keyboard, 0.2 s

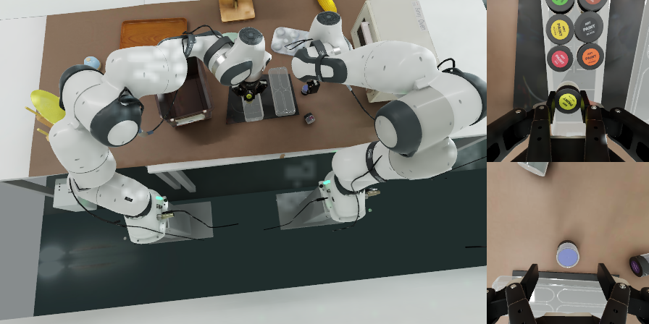R 244 1027 632, 1 100 -2, 22 -2 -97, 77. L 10 1021 576, -1 100 0, 99 1 13, 34. Camera 1086, -1 96 28, 100 1 0

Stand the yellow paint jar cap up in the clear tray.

R> d2 f10 e2 L> a3 f3 w1 x34
